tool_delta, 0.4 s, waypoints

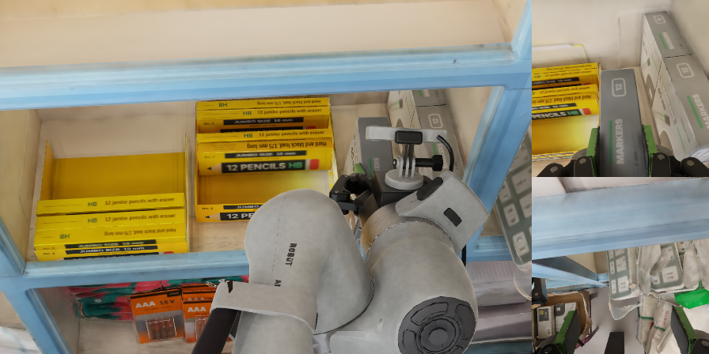R 347 634 468, 2 87 50, 100 -1 -3, 88. L 140 802 557, -1 53 85, 100 2 0, 42. Camera 941, 0 82 57, 100 0 0

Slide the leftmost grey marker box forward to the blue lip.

L490502500501505497460
